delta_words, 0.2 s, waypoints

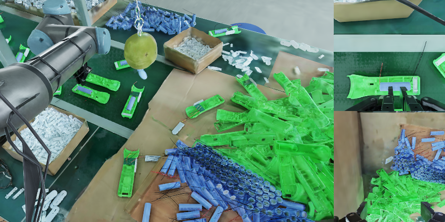R 342 356 63, 23 88 42, -90 3 43, 87. L -338 707 737, 0 100 -1, -90 0 45, 15. Camera 773, 0 77 64, 100 0 0

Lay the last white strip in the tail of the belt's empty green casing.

R open 1 L up 2 away 1 tipaway 0 open 1
